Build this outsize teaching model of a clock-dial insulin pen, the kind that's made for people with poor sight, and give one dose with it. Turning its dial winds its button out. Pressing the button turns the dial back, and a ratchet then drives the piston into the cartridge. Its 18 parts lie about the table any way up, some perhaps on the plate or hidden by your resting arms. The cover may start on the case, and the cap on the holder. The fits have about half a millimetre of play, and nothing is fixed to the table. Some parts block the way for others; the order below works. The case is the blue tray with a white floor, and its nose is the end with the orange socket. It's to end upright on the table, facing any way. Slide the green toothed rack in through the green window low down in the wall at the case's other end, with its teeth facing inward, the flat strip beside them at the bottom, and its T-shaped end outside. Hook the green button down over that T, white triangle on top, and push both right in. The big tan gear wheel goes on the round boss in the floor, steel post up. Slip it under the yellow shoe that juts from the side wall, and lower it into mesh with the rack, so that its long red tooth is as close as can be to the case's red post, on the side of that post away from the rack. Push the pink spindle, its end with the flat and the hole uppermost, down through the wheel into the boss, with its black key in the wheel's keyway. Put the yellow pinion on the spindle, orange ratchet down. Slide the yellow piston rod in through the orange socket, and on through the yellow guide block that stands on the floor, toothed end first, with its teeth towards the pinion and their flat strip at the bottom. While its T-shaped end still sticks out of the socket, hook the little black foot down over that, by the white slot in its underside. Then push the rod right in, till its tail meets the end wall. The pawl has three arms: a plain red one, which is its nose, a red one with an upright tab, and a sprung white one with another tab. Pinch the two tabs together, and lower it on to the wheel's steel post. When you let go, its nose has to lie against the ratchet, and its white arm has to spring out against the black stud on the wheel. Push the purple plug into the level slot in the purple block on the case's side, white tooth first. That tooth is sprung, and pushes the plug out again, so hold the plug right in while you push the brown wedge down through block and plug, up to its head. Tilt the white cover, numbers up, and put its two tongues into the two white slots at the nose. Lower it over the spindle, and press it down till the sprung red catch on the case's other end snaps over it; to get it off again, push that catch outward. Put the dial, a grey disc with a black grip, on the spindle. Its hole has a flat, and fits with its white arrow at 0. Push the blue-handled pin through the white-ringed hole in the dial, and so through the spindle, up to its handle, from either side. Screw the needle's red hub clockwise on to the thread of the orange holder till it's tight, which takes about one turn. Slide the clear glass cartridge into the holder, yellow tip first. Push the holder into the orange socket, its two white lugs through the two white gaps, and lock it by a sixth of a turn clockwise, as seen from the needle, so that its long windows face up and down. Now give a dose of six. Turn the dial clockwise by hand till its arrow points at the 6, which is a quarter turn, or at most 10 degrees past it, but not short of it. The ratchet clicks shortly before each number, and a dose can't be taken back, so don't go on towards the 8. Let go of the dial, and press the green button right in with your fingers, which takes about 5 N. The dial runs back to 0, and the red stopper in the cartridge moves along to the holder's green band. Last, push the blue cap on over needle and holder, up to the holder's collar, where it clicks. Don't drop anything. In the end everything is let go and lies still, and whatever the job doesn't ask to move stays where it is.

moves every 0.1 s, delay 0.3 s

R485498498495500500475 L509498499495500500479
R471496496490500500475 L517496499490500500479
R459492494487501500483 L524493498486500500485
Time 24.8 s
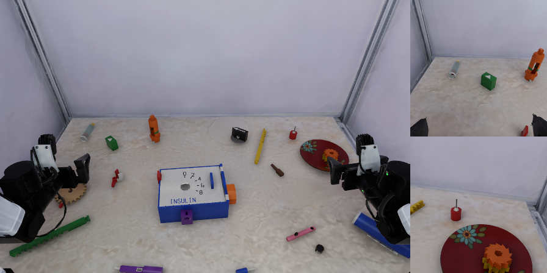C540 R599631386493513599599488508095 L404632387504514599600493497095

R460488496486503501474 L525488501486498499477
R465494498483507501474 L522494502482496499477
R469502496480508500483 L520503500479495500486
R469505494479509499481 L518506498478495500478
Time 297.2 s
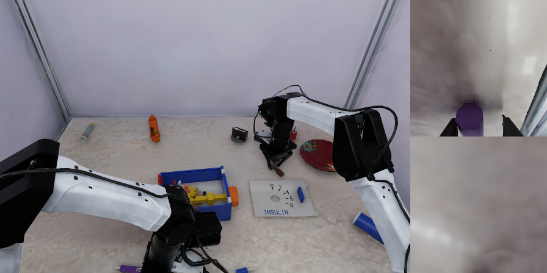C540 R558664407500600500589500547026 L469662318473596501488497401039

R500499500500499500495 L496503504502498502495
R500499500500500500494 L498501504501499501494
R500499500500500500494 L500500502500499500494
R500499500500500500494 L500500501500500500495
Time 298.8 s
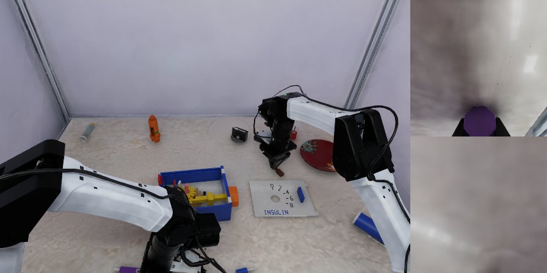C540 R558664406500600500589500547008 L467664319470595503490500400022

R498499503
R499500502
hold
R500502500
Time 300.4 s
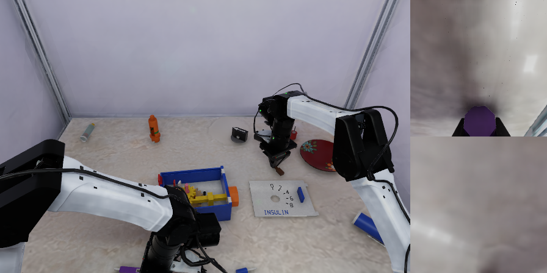C540 R557662407499600500589500547008 L468663320470595503490500400022

R504499489496500498500 L466494481500527503500
R503498493 L472499484500529503500
R503498494 L478500488501530501500
R503499494 L485500492501530499500
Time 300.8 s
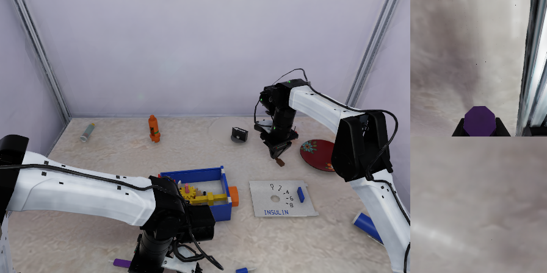C540 R557654408499600502588500547008 L464654317473596506478500402022

R502498495 L489500493502530499500
R501496498 L494500495502530499500
R500492501 L497501496502530499500
R500492502 L500501497502530499500
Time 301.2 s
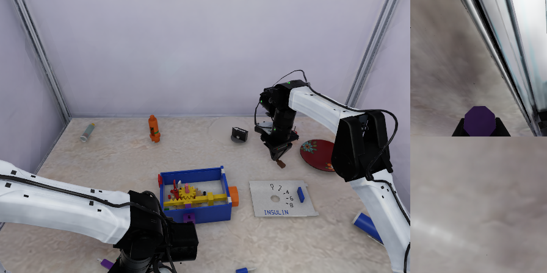C540 R557655407500600500588500547008 L457654312473596512453498412022

R500492502 L502501499502530499500
R500492502 L506501500502530499500
R500493502 L510501501502530499500
R500496501 L514501503502531499500
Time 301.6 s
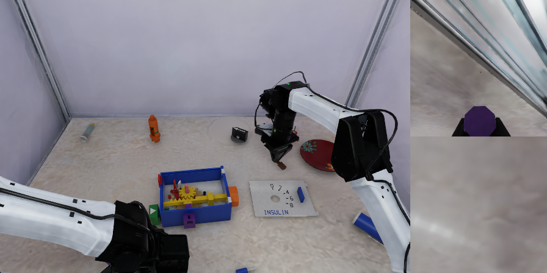C540 R558656406500600499588500547008 L456654310478596519431498428022

L516502503502531499500
L521502505502531499500
R500502500 L526502506502531499500
R500502500 L536502509502527499500
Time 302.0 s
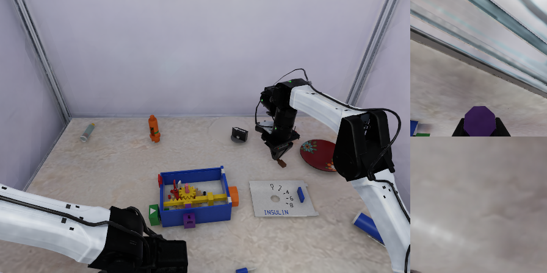C540 R557653407499600501588500547008 L460653310485596523414499449022

R500502500 L545503512502524499500
R500502500 L550503514502520498500
R500502500 L550503515502514498500
L544502515502508498500
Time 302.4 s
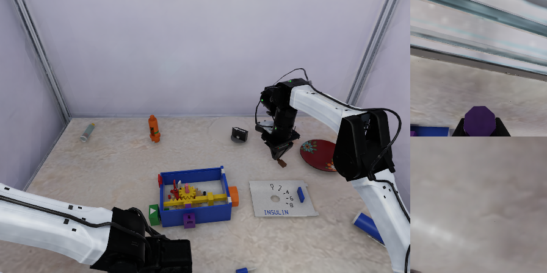C540 R558653407500600501588500547008 L466654312491596526404498473022

L539502516502504499500
L532503514502502499500
L522502511
L515502512
